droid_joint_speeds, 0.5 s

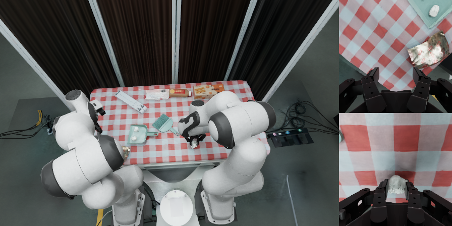R joints 2 8 14 -157 5 148 -33, 302 -149 35, -30 0 -96, -1 -100 0, 28. L joints 24 -15 2 -154 1 138 28, 359 424 187, 0 0 -100, -75 -67 0, 60. Camera -177 15 1236, 51 -1 -86, -4 -100 -1

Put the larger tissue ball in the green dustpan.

[0.25, 0.04, 0.21, 0.25, -0.03, 0.02, 0.50, 0.99, 0.00, 0.00, 0.00, 0.00, 0.00, 0.00, 0.00, 0.29]
